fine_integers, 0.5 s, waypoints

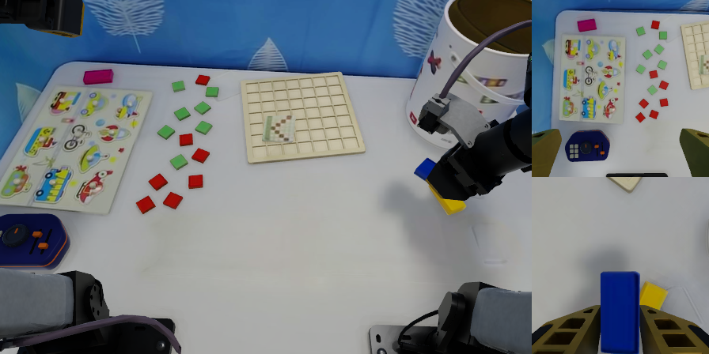R 230 -245 82, 25 29 -92, 71 -71 -3, 27. L 269 271 300, 45 0 -89, -1 -100 -1, 94. Camera -81 -12 539, 55 4 -83, 4 -100 -3
23001,-24485,8179,-26971,-11102,-5254,2723,26916,27117,30025,-30551,206,-7217,9400

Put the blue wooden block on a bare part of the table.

22411,-8238,7231,-21477,-18499,-4377,1364,26918,27116,30033,-30549,208,-7222,9400
